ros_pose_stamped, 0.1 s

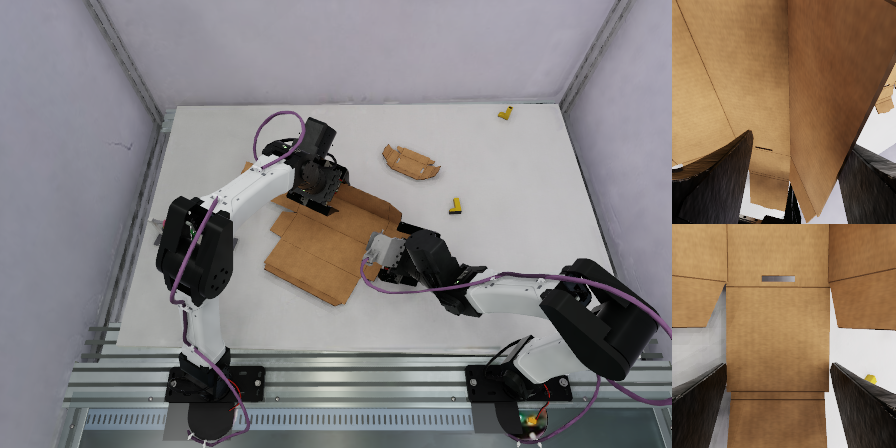R 287 -102 43, 72 41 -57, 69 -37 61, 78. L 394 51 99, 37 -19 -91, 79 -44 42, 59. Camera -167 21 946, 50 4 -87, 0 -100 -4
right_pose: {position: {x: 0.2871, y: -0.1022, z: 0.0434}, orientation: {x: 0.689, y: 0.554, z: 0.460, w: 0.076}}
right_gripper: {position: 0.0779}
left_pose: {position: {x: 0.3943, y: 0.0506, z: 0.0993}, orientation: {x: 0.841, y: 0.497, z: 0.114, w: 0.183}}
left_gripper: {position: 0.0591}

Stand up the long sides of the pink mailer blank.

right_pose: {position: {x: 0.2897, y: -0.0975, z: 0.0379}, orientation: {x: 0.725, y: 0.541, z: 0.426, w: -0.030}}
right_gripper: {position: 0.0597}
left_pose: {position: {x: 0.3962, y: 0.0498, z: 0.0856}, orientation: {x: 0.844, y: 0.503, z: 0.099, w: 0.157}}
left_gripper: {position: 0.0499}
